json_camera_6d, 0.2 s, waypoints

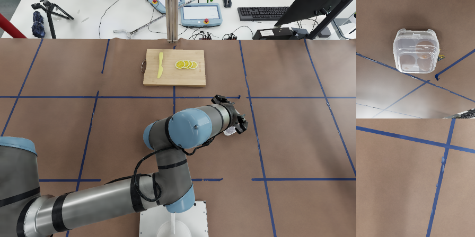R 744 -13 558, 0 39 92, 98 -18 8, 88. L 208 -28 527, 62 -16 77, -55 -78 28, 52. Camera 689, 1 -35 -94
{"right": {"position": [0.744, -0.013, 0.558], "rotation": [-0.195, -0.905, 0.379, 0.981, -0.178, 0.079], "gripper": 0.088}, "left": {"position": [0.208, -0.028, 0.527], "rotation": [-0.560, 0.600, 0.571, -0.554, -0.784, 0.281], "gripper": 0.052}}

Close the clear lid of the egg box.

{"right": {"position": [0.744, -0.013, 0.558], "rotation": [-0.195, -0.905, 0.379, 0.981, -0.178, 0.079], "gripper": 0.088}, "left": {"position": [0.207, -0.027, 0.529], "rotation": [-0.560, 0.601, 0.570, -0.555, -0.783, 0.280], "gripper": 0.052}}
